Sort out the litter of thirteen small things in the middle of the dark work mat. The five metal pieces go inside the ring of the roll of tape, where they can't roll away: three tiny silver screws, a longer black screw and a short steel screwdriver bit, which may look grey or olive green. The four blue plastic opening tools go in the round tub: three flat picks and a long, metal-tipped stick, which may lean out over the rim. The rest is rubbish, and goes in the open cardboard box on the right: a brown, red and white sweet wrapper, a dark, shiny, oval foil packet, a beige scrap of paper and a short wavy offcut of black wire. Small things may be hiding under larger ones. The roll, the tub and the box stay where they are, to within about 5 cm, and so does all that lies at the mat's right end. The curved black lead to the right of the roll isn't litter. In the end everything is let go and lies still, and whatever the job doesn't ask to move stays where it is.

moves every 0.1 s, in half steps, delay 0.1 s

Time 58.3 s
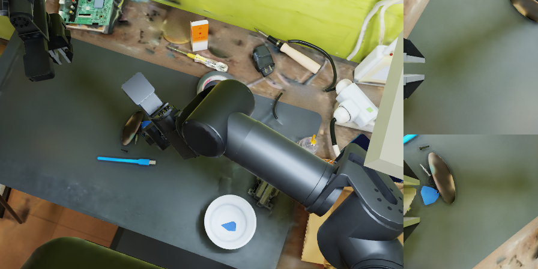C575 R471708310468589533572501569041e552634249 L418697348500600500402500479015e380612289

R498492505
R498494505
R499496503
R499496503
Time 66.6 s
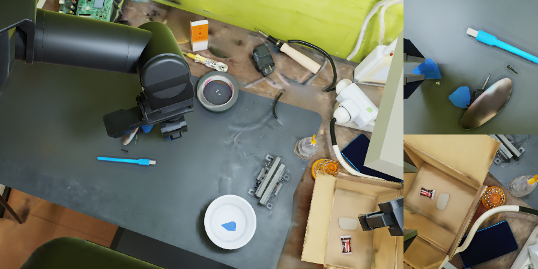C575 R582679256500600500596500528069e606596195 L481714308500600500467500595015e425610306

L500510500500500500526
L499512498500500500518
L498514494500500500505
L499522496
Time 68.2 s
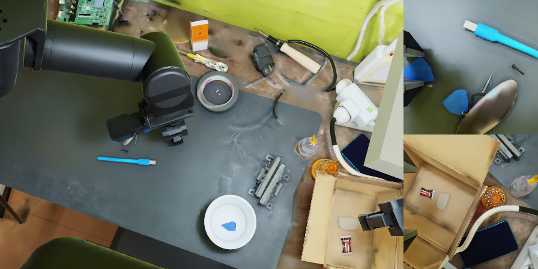C575 R582679256500600500596500528069e606596195 L481720308500600500468500595030e426614305

L500502500500500500495
L500502500500500500506
L500490500
L500478500
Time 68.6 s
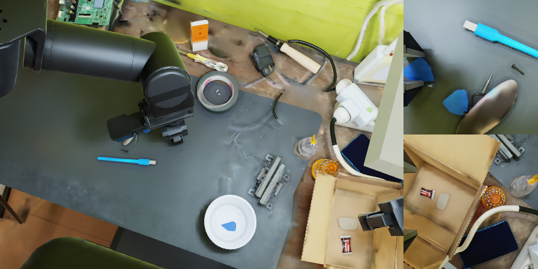C575 R582679256500600500596500528069e606596195 L481720308500600500468500595030e426613305

L500480500
L502476506
L501472502
L502464506
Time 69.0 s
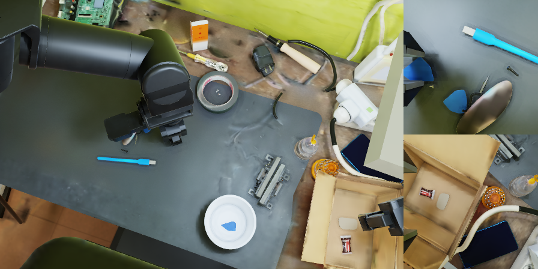C575 R582679256500600500596500528069e606596195 L481717307500600500468500595030e425612305

L503464503
L504466505
L503478503
L501490504
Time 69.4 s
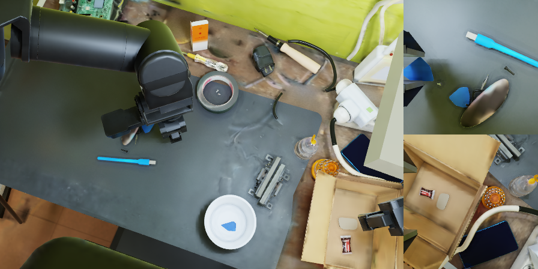C575 R582679256500600500596500528069e606596195 L481711307500600500468500595030e424609306

L501496502
L501496504
L501496504
L501496504
L501496502
hold
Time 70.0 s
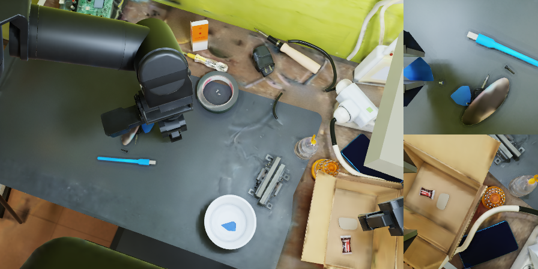C575 R582679256500600500596500528069e606596195 L481710308500600500468500595030e424608306

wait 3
L513498489e509502501
L545490460499506498500e530504499
L587480418500512494500e557508498
L610468379500518494500e578512492
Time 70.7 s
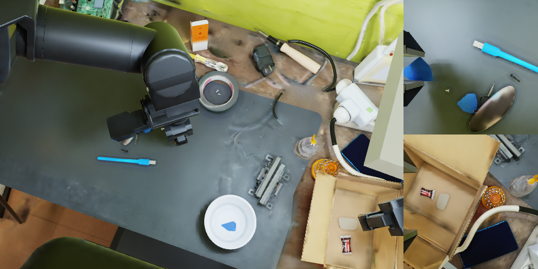C575 R582679256500600500596500528069e606596195 L487708303501600501470499595030e428609306

L610456351499522496500e593514486
L598448336497522499500e598512478
L576444339496522501500e593510473
L552446354497522503500e583510471
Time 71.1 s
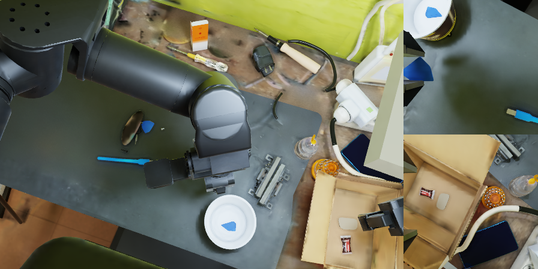C575 R582679256500600500596500528069e606596195 L507699274502600500483500598030e445611303

L531454385499518503500e565508473
L517472427501510502500e540504481
L508490469e516502492
L501500491
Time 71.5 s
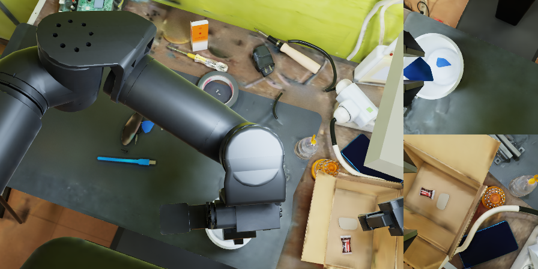C575 R582679256500600500596500528069e606596195 L513691255500600500493500600030e456612299

hold
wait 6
L500512500
L500524500
L499530498
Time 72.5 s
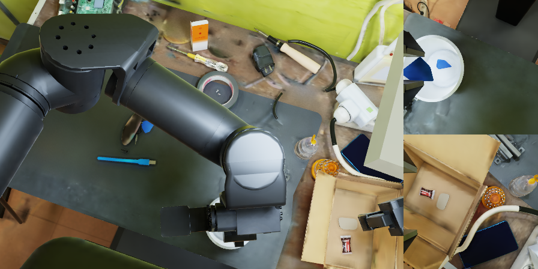C575 R582679256500600500596500528069e606596195 L513692254500600500493500600030e457613298

L499530498e494536489
L497518499e492534490
L499518498
L503524501
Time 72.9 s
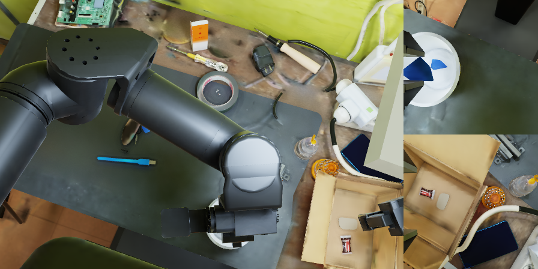C575 R582679256500600500596500528069e606596195 L513697254500600501493499600030e456619296

L500530500
L499528498
L499528498e495532487
L499528498e494536485
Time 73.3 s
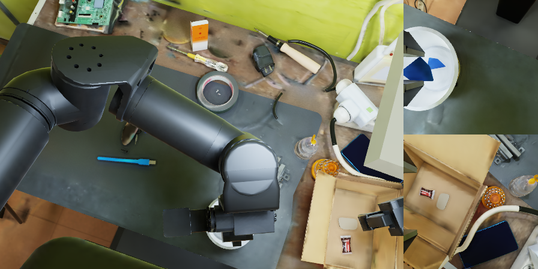C575 R582679256500600500596500528069e606596195 L513702254500600501493499600030e456622295

L499530496
L500522500
L501522502
L500528500
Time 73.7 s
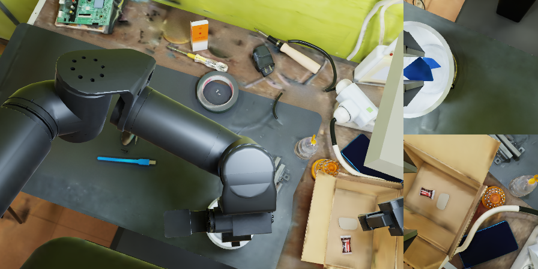C575 R582679256500600500596500528069e606596195 L513708254500600500493500600030e455627292

L497530499e496528484
L497520499e494526485
L501506497498500501514
L503498501498500501507
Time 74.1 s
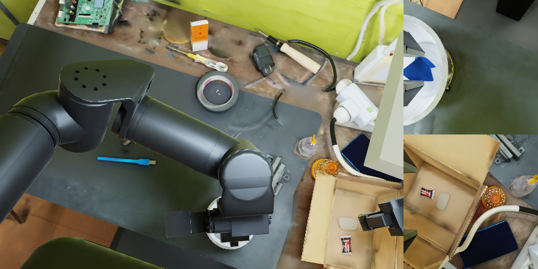C575 R582679256500600500596500528069e606596195 L513712254500600500493500600031e455630290

L503486501
L501474502
L501468504
L502468506e493498505
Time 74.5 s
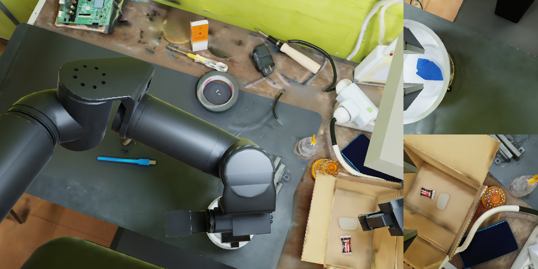C575 R582679256500600500596500528069e606596195 L513709254499600499493501600038e455630291

L504468505e493500503
L502470499
L502482499
L503480503
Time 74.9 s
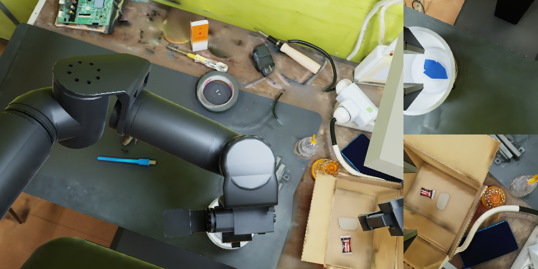C575 R582679256500600500596500528069e606596195 L513704254499600499493501600037e454629292

L501474504
L502468506
L502468506
L504468505
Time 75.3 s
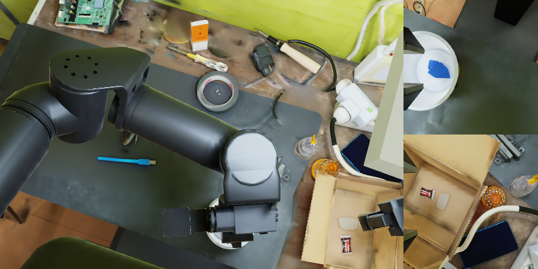C575 R582679256500600500596500528069e606596195 L513698254499600499493501600037e454626293

L501470504e496494506
L501480504e494502502
L503494501
L500498500
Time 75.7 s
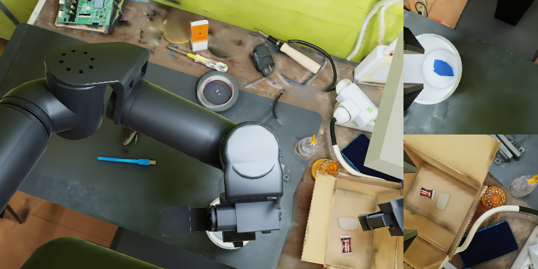C575 R582679256500600500596500528069e606596195 L513694254500600500493500600037e454625294

hold
hold
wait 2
L501488502500500500479
L501476502500500500479
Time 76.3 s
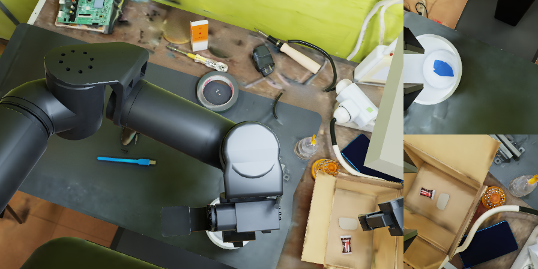C575 R582679256500600500596500528069e606596195 L513693254499600499493501600034e453625294

L503476501501500497486
L501488502
hold
hold
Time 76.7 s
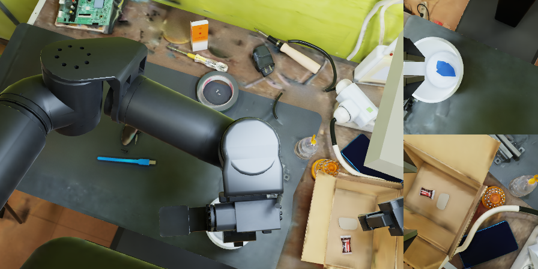C575 R582679256500600500596500528069e606596195 L513690254500600500493501600018e453624295

hold
L500502511500498500500e497498503
L496516534499492498500e482500509
L488534569499484496500e459502516
L472548601499476496500e437502520
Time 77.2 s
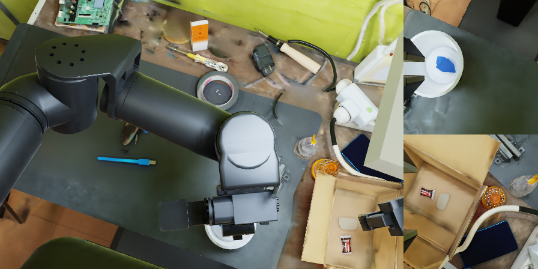C575 R582679256500600500596500528069e606596195 L512692259502600499489501599018e450624296

L454556622499472498500e422502521
L432560637500470500500e413500518
L412560645500470500500e405498515
L391554642499470503500e405494508
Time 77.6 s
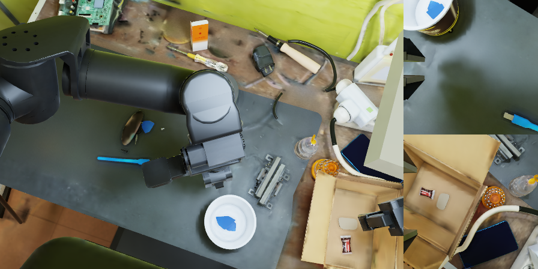C575 R582679256500600500596500528069e606596195 L502704284504600499471502596018e434623300

L382546628500472506500e412492504
L387536607502476506500e425492500
L406524574500482504500e443494496
L439514542500490504500e467496498
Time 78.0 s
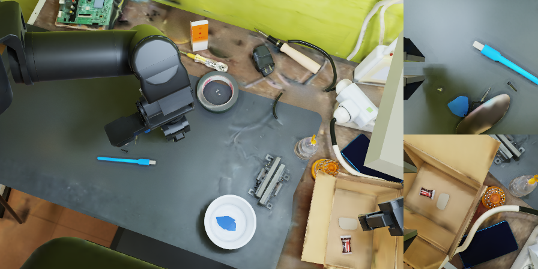C575 R582679256500600500596500528069e606596195 L478713310501600500453501588018e418622301

L476506516e489498498
L494502502
hold
hold
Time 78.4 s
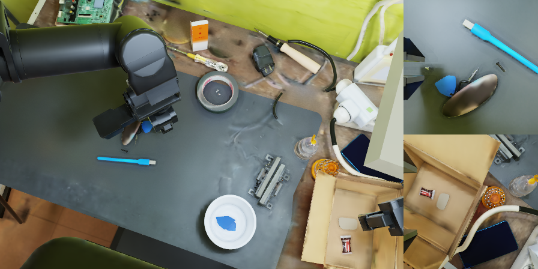C575 R582679256500600500596500528069e606596195 L475713312500600500452500588018e415622301

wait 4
L499514498
L499526498
L500532494
L502526493
L502520495
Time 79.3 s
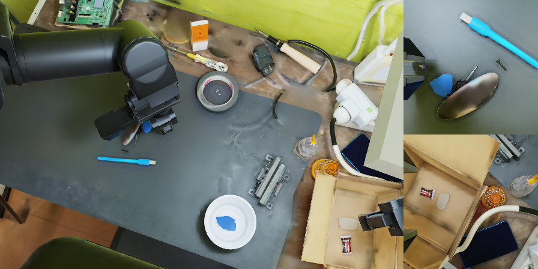C575 R582679256500600500596500528069e606596195 L475718312500600500452500588018e415623300

L503514497
L501508497500500500482
L501504497500500500482
L501504497500500500491
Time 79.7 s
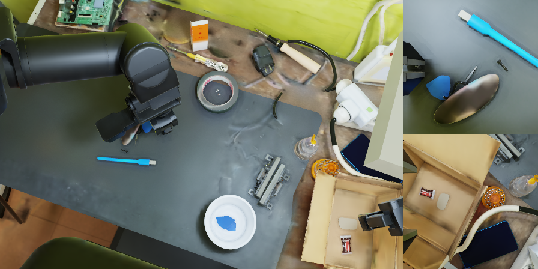C575 R582679256500600500596500528069e606596195 L475720312500600500452500587006e416624300

L501504497
L501490497
L501478497
L502470499
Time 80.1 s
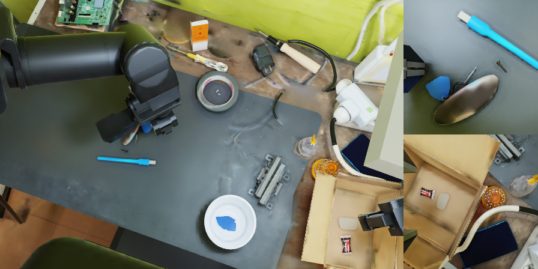C575 R582679256500600500596500528069e606596195 L475719311500600500451500587003e416624300

L503468503
L503468501e493474511
L501466504e493472511
L498466507
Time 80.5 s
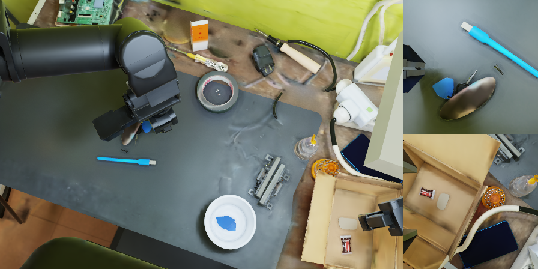C575 R582679256500600500596500528069e606596195 L475713311500600500451500587003e415621301

L499480503
L503492501
hold
hold
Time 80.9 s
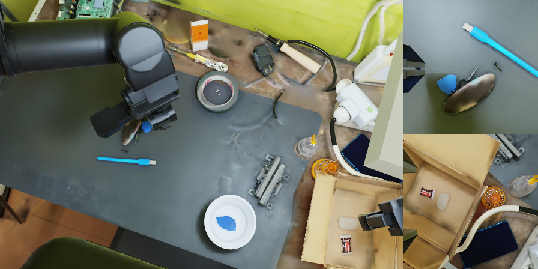C575 R582679256500600500596500528069e606596195 L475710312500600500451500587003e414618302

L507498506e507500502
L522500519501494497497e520502503
L546502538505488496497e540504504
L567502552507484495497e562506504
L578502560507480495497e575506501
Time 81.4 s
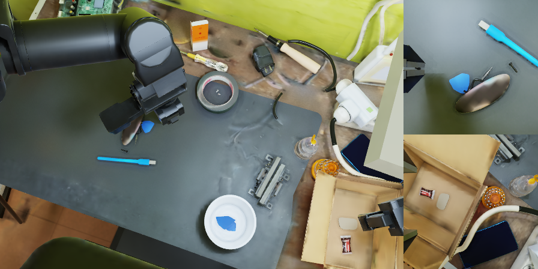C575 R582679256500600500596500528069e606596195 L480711317501600502447499585003e420619302

L584500562506476493497e583504499
L586498557503476492497e585502493
L581498551504476494497e584500490
L572496539504478494497e578498485
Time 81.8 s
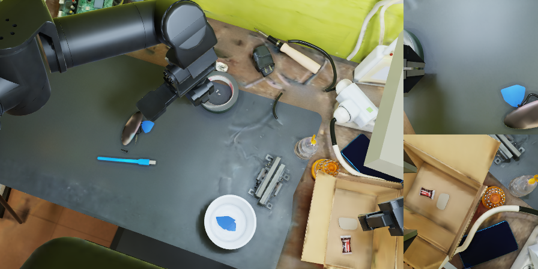C575 R582679256500600500596500528069e606596195 L497711328504600506434499575003e435620301

L560496529502480495497e565498486
L544496520500484496497e551498487
L528498511501492497497e533498492
L510498505e514498497
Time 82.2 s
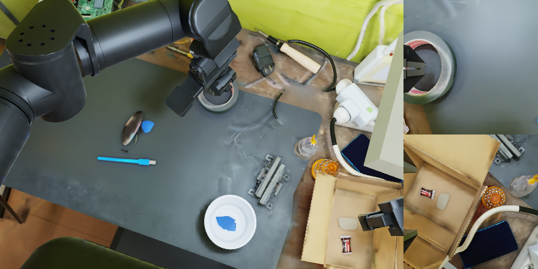C575 R582679256500600500596500528069e606596195 L507711333506599508425500566003e447620299

L503498501
hold
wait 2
L501512502
L501522502
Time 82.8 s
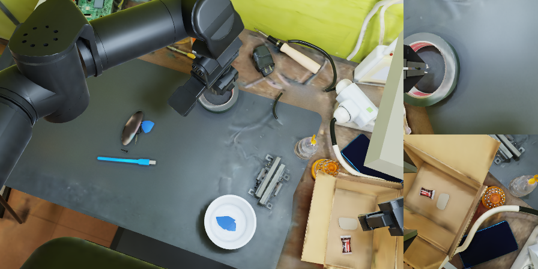C575 R582679256500600500596500528069e606596195 L508711334507599508425500566003e448620299

L501522497
L500522496
L499524496
L499522496
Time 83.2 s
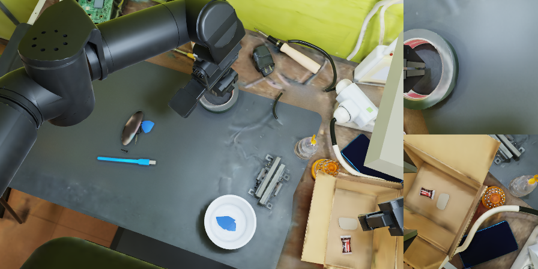C575 R582679256500600500596500528069e606596195 L508715334507599509425500566003e451621297

L499516496
L501508497498500501514
L499504498498500501511
L499488498500500500518
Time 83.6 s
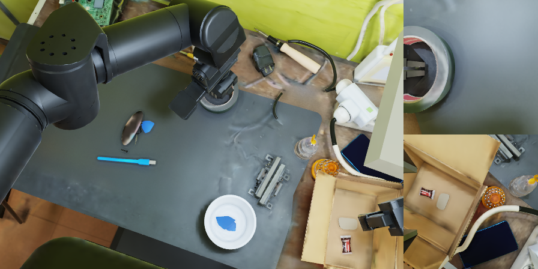C575 R582679256500600500596500528069e606596195 L508717334507599508425500566008e452621297

L500476500500500500511
L502470499500500500507
L503468501
L502470499
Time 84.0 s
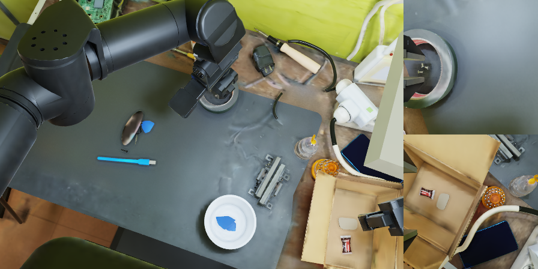C575 R582679256500600500596500528069e606596195 L508713334506599508425499566022e450620298

L503482501
L502492499
hold
hold
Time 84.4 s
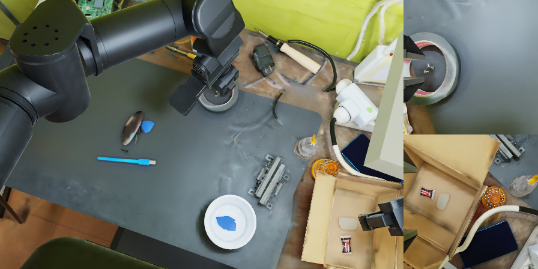C575 R582679256500600500596500528069e606596195 L508710334506599509425499566022e448619299

hold
hold
L498500501500502500500e496500501
L491500504502510499500e487496505
L479500508506518500500e472492511
